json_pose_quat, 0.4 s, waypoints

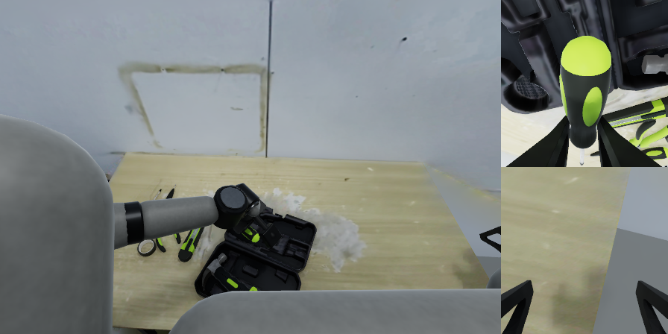R 360 -536 147, 57 9 -82, 17 -99 1, 89. L 430 101 99, 19 20 -96, -74 68 0, 24. Base. Camera 65 59 699, 69 1 -72, 0 -100 -2
{"right": {"position": [0.360, -0.536, 0.147], "rotation": [0.023, -0.950, -0.082, -0.302], "gripper": 0.089}, "left": {"position": [0.430, 0.101, 0.099], "rotation": [0.127, -0.399, 0.907, 0.054], "gripper": 0.024}, "base": [0.000, 0.000, 0.000]}

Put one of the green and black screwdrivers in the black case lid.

{"left": {"position": [0.378, 0.000, 0.093], "rotation": [0.112, -0.534, 0.835, 0.066], "gripper": 0.000}}
